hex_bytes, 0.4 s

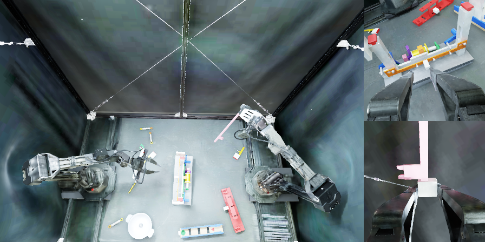R 345 921 543, -18 55 82, -86 -49 14, 23. L -94 1054 258, 90 38 -19, -30 25 -92, 20. Camera 1244, 2 89 45, 100 -2 0

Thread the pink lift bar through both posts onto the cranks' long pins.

68195485B6426788C5FFF8017FA7FB800800800B26
